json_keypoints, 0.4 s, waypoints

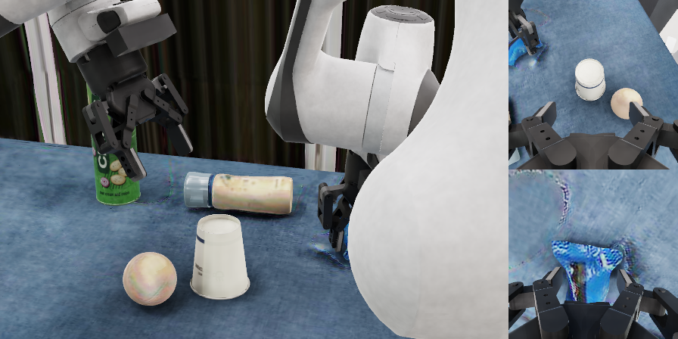R 560 -92 20, 19 10 -98, -46 89 0, 64. L 454 151 153, -18 -50 -85, -94 33 0, 85. Camera -420 -162 550, 89 20 -41, 22 -98 0
{"right": {"points": [537.0, -103.5, 136.9, 579.3, -128.9, 19.8, 541.1, -54.5, 19.7]}, "left": {"points": [475.5, 211.1, 254.3, 404.6, 168.3, 152.9, 503.6, 133.4, 152.6]}}

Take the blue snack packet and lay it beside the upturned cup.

{"right": {"points": [532.7, -85.2, 186.7, 566.2, -90.0, 69.5, 542.7, -53.2, 69.4]}, "left": {"points": [475.4, 211.2, 254.4, 404.6, 168.4, 153.0, 503.3, 133.6, 152.7]}}
